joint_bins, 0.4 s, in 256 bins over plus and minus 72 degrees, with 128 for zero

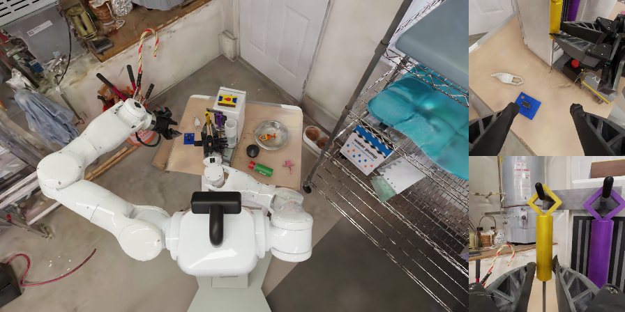R joints -58 -80 18 -88 32 -2 -60, 536 82 175, 99 16 4, 16 -99 1, 16. L joints -43 -32 58 -95 -77 26 -38, 479 216 204, 29 -49 -82, -86 -50 0, 60. Camera -152 -43 1199, 45 0 -89, 2 -100 0

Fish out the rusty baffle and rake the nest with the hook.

128 128 128 128 128 128 128 102 128 128 128 128 128 128 128 187
